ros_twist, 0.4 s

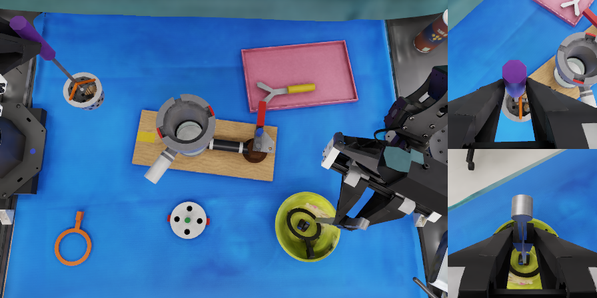R -134 -182 241, -68 33 -65, 47 88 -5, 15. L 47 211 372, 50 -50 -71, -71 -71 0, 16. Camera -129 7 668, 21 -3 -98, 1 -100 3

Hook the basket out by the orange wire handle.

right_twist: {linear: {x: 0.103, y: 0.006, z: -0.036}, angular: {x: -0.42, y: -0.15, z: -0.12}}
right_gripper: {position: 0.000}
left_twist: {linear: {x: 0.000, y: 0.000, z: 0.000}, angular: {x: 0.00, y: 0.00, z: 0.00}}
left_gripper: {position: 0.000}
